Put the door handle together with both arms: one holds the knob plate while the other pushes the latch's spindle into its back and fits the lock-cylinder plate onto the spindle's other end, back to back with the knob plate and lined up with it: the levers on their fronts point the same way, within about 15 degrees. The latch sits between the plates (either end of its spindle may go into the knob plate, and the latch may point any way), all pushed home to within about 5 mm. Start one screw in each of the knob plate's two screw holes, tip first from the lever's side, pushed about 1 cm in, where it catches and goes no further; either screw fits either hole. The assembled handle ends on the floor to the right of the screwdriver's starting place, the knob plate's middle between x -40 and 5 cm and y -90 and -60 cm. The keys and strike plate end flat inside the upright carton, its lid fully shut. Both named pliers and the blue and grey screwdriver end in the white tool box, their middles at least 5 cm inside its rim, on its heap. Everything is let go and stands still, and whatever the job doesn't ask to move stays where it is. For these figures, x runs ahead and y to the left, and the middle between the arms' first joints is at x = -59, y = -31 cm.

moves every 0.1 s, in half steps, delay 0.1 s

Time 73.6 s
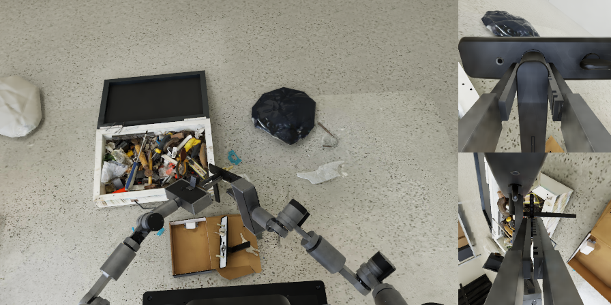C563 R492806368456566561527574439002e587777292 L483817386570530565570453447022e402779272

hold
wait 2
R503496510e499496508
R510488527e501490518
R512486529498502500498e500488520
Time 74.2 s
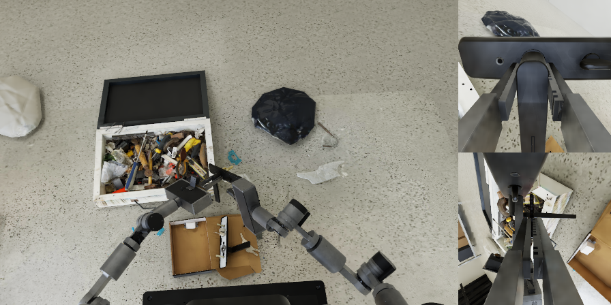C563 R492805369456566560527574439002e588776293 L483817386570530565570453447022e402779272

R505492516e499494510
R500498504
hold
hold
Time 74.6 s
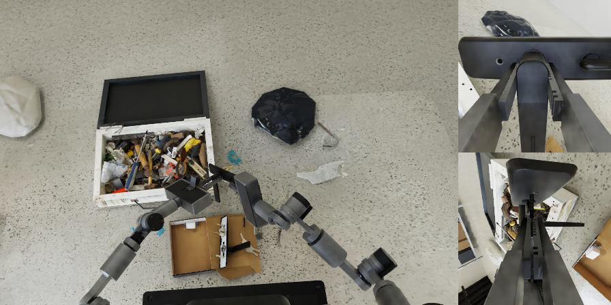C563 R494804373456566561526574438002e588775295 L483817386570530565570453447022e402779272

hold
R500502500
R500504500498498502498
R502504502
R506502504
R506502504
R504502504
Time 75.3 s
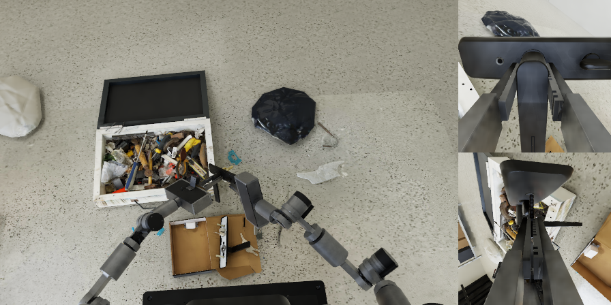C563 R494805373455567559527573437002e589775295 L483817386570530565570453447022e402779272

R504502504
R506502504
R504502502
R504504504
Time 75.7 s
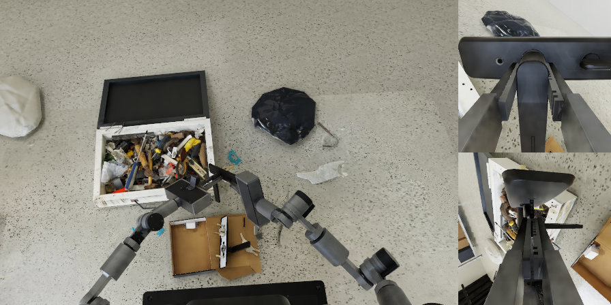C563 R495805373455567559526573437002e589775296 L483817386570530565570453447022e402779272

R504504504
R506502504
R506502504
R506502504
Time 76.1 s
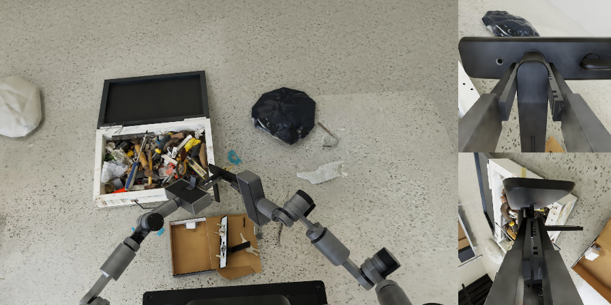C563 R495805374455566559526574438002e590775296 L483817386570531565570453447022e402779272

R504502502
R504502502
hold
hold
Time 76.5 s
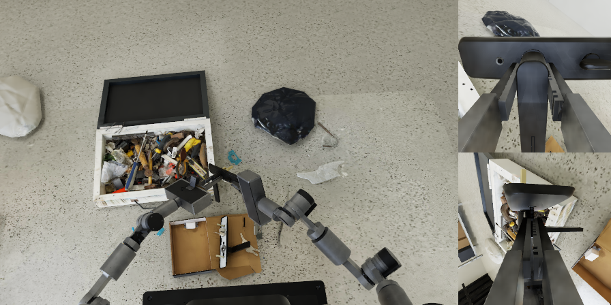C563 R496805375454566559526574438002e590775296 L483817386570530565570453447022e402779272

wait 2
R502502502500500498514
R500502500500500498511
R500500500500500500505
hold
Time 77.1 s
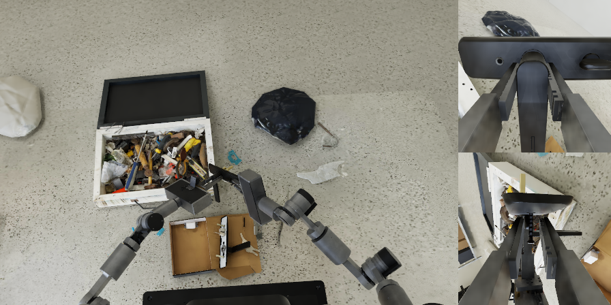C563 R497806375455567559527573438013e590775296 L483817386570530565570453447022e402779272

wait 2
R501492490
R501486482
R502482480
R504482480
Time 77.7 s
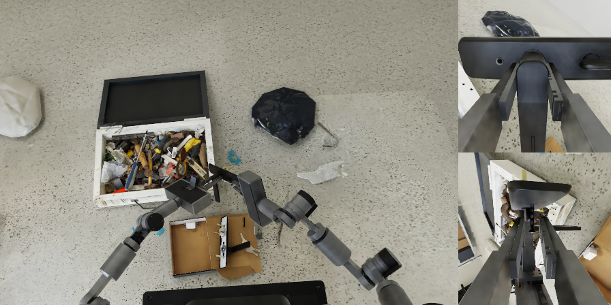C563 R496803373455567559527574438013e591775296 L483817386570530565570453447022e402779272

R504484480
R504484480
R504484480
R504484480
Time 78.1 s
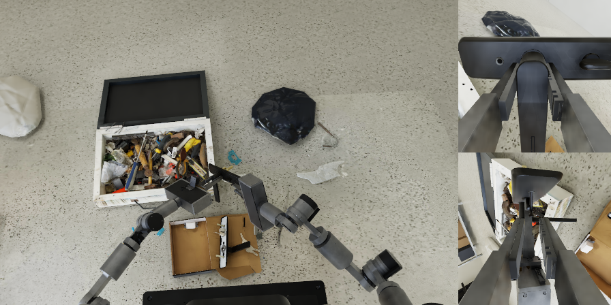C563 R497800368455567559527574438013e591776295 L483817386570530565570453447022e402779272

R501484482
R503484482
R504482480
R504482480
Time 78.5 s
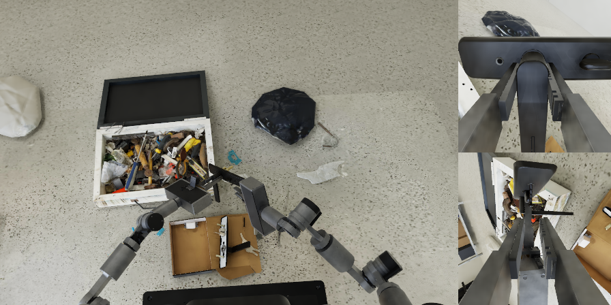C563 R498796364455567559527574438013e591776294 L483817386570530565570453447022e402779272

R502482480
R502482480
R501490490
hold
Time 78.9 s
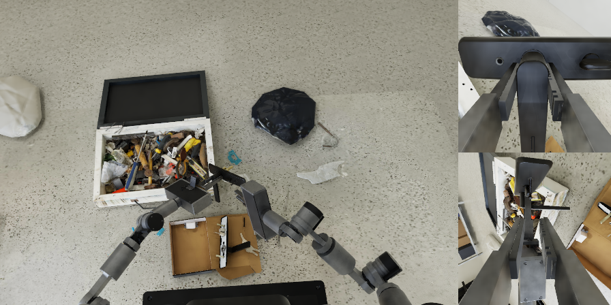C563 R499792360455567560527574438013e591776294 L483817386570530565570453447022e402779272

hold
hold
R500504500e500500500
R498518502500496494500e496500500
R496534506499488484500e490498503
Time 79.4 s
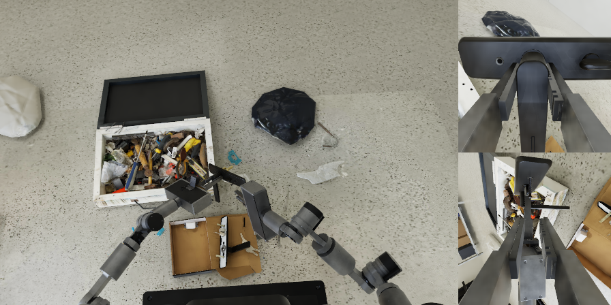C563 R499793360456567559528573438013e590776294 L483817386570530565570453447022e402779272

R494548505498482478500e485496507
R492562505498480476500e483496507
R492572503498476472500e479494506
R494580500497470468500e477494508
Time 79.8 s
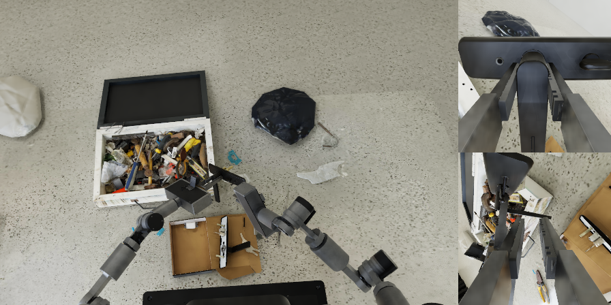C563 R498806361461575553549566442013e587775294 L483817386570530565570453447022e402779272

R496586498497468466500e475492508
R500588494497466468500e473492508
R505590490495462467500e473492508
R511590489493462465500e471490510
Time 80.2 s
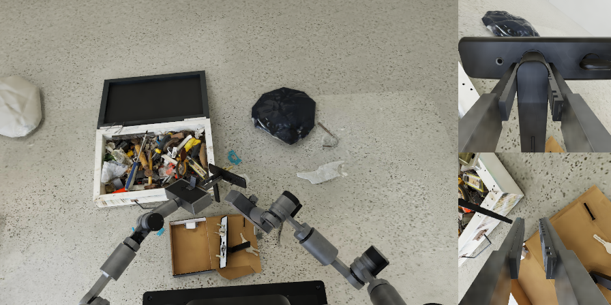C563 R498825361469586541577548458013e582774296 L483817386570530565570453447022e402779272

R513584487493462469500e471488510
R519580486492464471500e475490506
R519570484492466473500e475490506
R521560484494470477500e478492504
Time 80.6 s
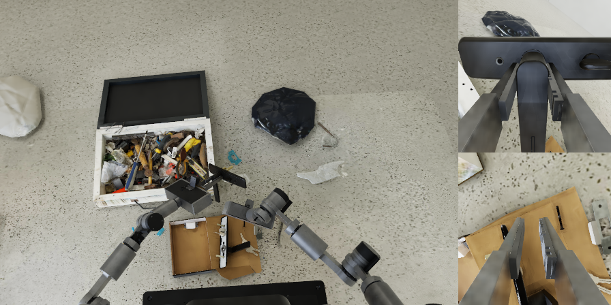C563 R502843358481594529595525481013e576772298 L483817386570530565570453447022e402779272

R521552486494474481500e484494503
R519542488493478485500e486494503
R515530491495484490500e490496501
R508516495499490494500e494498501
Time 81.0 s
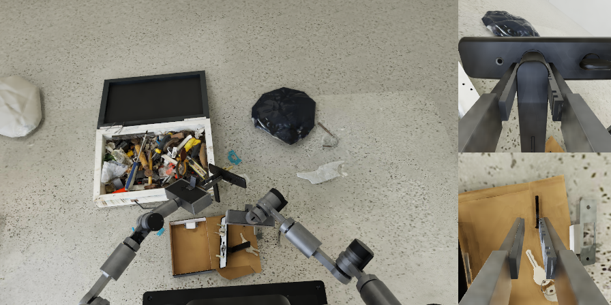C563 R506853355489597521599512499013e573770298 L483817386570530565570453447022e402779272

R502504498e500500500
hold
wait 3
R496510500
R494518501
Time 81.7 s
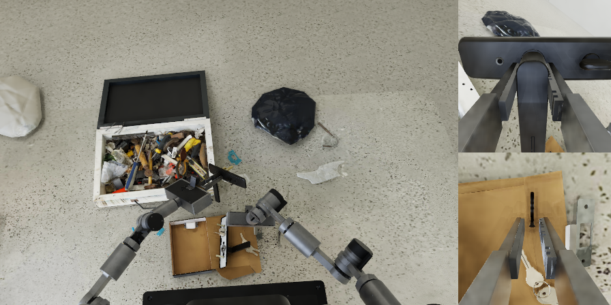C563 R507855354490597521600510502013e572770298 L483817386570530565570453447022e402779272

R496514500500502502500
R498510502
R498512506
R498512506
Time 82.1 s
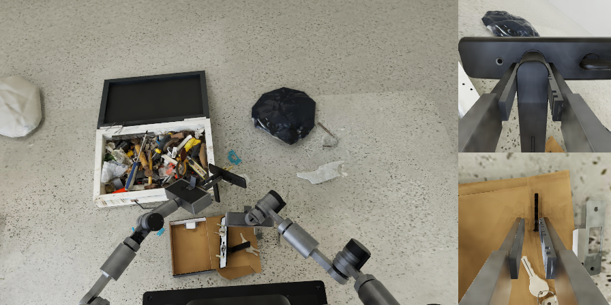C563 R506858355489597521599511501013e570769298 L483817386570530565570453447022e402779272

R498508502
R500504500
R500504502
R500506502
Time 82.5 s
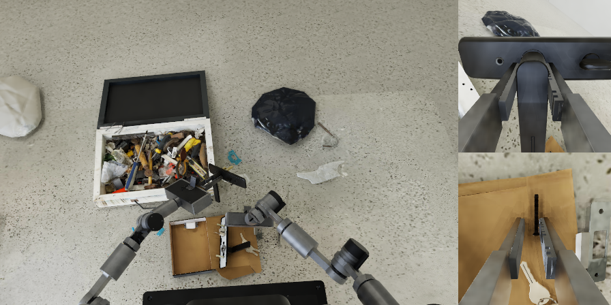C563 R506860355489597521599511501013e569769298 L483817386570530565570453447022e402779272

hold
hold
R498500500500500500486
R498500500500500500486
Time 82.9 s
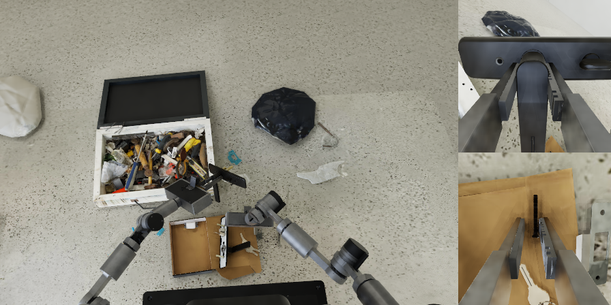C563 R506860356489597521599511501008e569769298 L483817386570530565570453447022e402779272

hold
hold
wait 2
R502488500
R504476500
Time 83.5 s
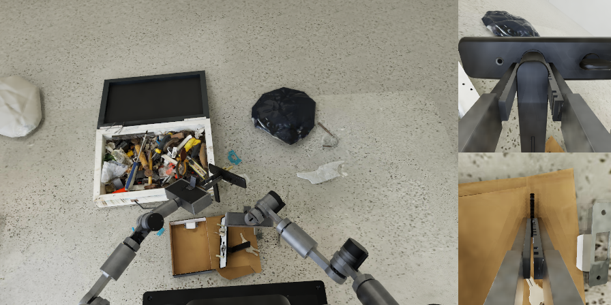C563 R505860356489597521599511501002e569769298 L483817386570530565570453447022e402779272

R502474500
R504474502
R502484502
hold
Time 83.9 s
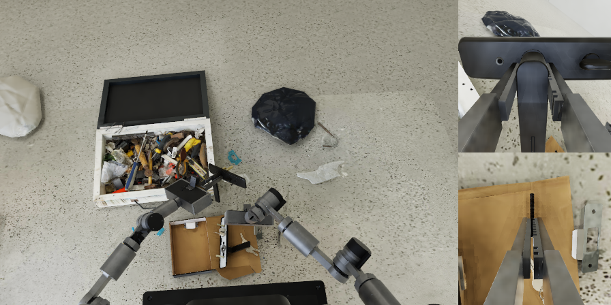C563 R505854356489597521599511502002e571769299 L483817386570530565570453447022e402779272

hold
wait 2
Le502502496
L500500500496498498490e502502496
L500498500493496493490e500500498
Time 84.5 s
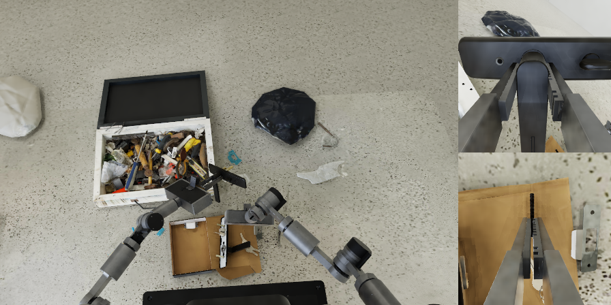C563 R505854356489597521599511502002e571769299 L483817387570531565570452447022e402779272

L498500500491496491490e500500498
L500500500485494487490e500500498
L500500500483492485490e500500498
L500498500481492482490e500500498
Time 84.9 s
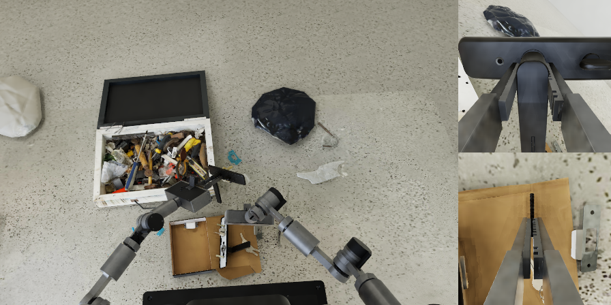C563 R505854356489597521599511502002e571769299 L483817387570531565568442455022e402779272

L500498500478490480490e500500500
L500500500476490478490e500500498
L500500500476490478490e502500498
L500498500472488474490e500500498
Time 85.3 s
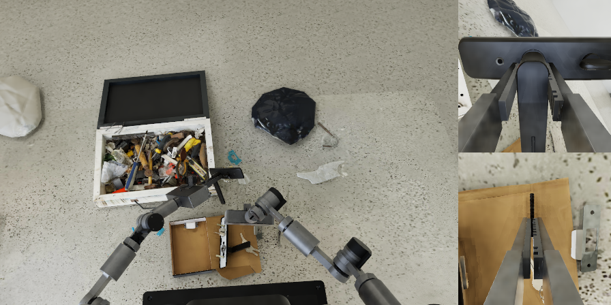C563 R505854356489597521599511501002e571769299 L483817386570531565560426470022e402779272

L500498500470486473490e500500498
L500498500468486471490e500500498
L498498500470486471490e500500500
L500500500468486469490e500500498
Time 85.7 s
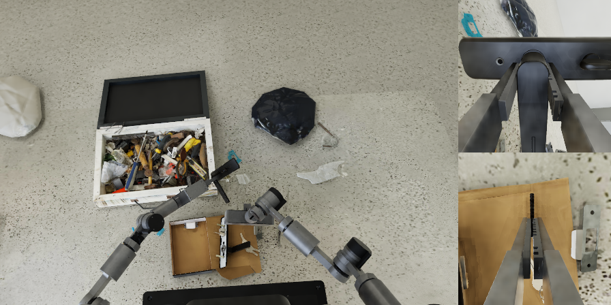C563 R505854356489597521599511501002e571769299 L483816386569531565544410495022e402779271

L500500500466486469490e502500500
L500498500464486469490e502500500
L500498500466486469490e502500500
L500498500467484467490e500500498
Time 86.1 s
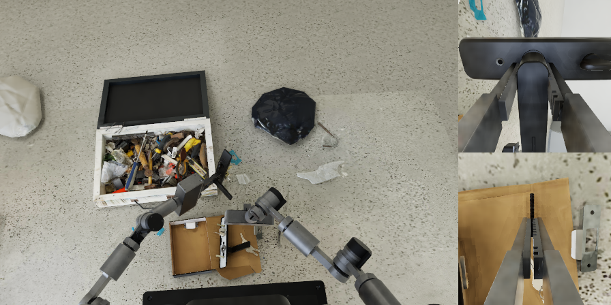C563 R505854356489597521599511501002e571769299 L483816386570531565521405523022e402779271

L500498502465484467490e500500498
L498498502466484469490e502500500
L498498500466486469490e500500498
L500498500466486469490e500500500
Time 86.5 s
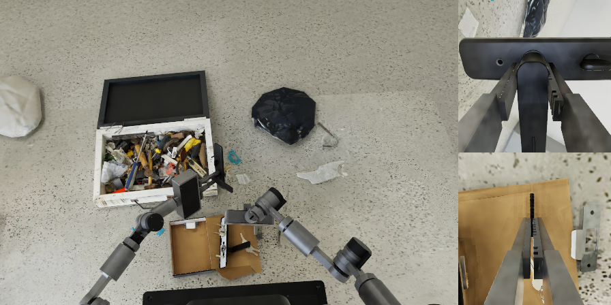C563 R505854356489597521599511501002e571769299 L483816387569531565493413548022e402779271

L500498500468486471490e500500500
L498498500470486471490e502500498
L500500500470486471490e502500498
L500500500472488474490e502500500
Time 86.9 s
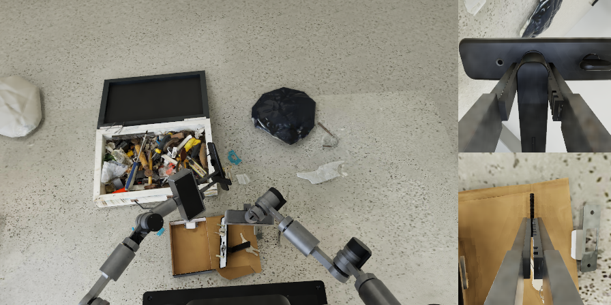C563 R505854356489597521599511501002e571769299 L483815387569531565469431566022e402779271

L500498500474490476490e502500500
L500498500476490478490e502500500
L500498502478490480490e500500500
L500500502479492482490e500500500
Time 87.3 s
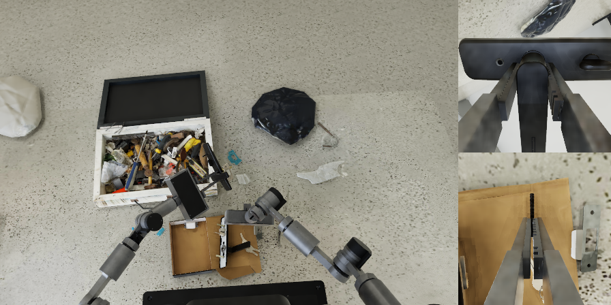C563 R505854356489597521599511501002e571769299 L483815387570531565452452574022e402779271

L500500500483492485490e500500500
L500500500485494487490e500502498
L498500500489496491490e502500498
L500498500493496493490e500502498
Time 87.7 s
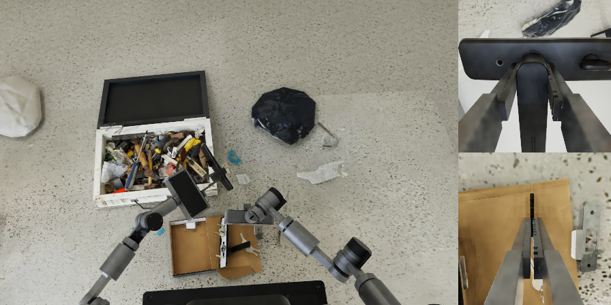C563 R505854356489597521599511501002e571769299 L483815387570531564445467576022e402779271

L500500500496498496490e500500498
Le500500498
hold
hold
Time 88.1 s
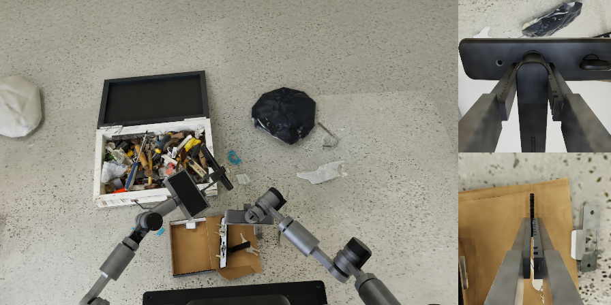C563 R505854356489597521599511501002e571769299 L483815387570531564443470576022e402779271

hold
hold
R498498500e500500500
R494494503502506502498e500500500
R489488509503512506498e504502498
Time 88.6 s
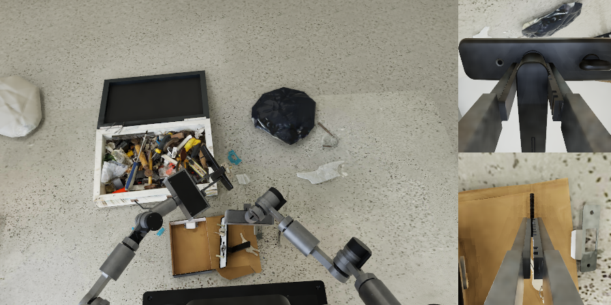C563 R505854356489597521599512500002e571769299 L483815387570531564443470576022e402779271

R483480515505516510498e506504499
R478474518507522515498e508504499
R474468520509526517498e510506497
R472462522510530519498e510506497
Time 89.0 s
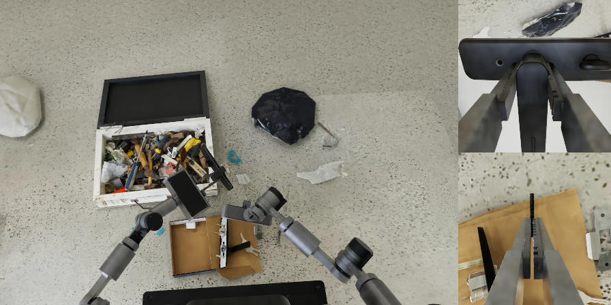C563 R501849359484595528597521486002e572769299 L483815387570531564443470576022e402779271

R470458520508532523498e510506497
R468452519508532525498e512506497
R466448519508532529498e512506497
R464444517505532531498e512506495
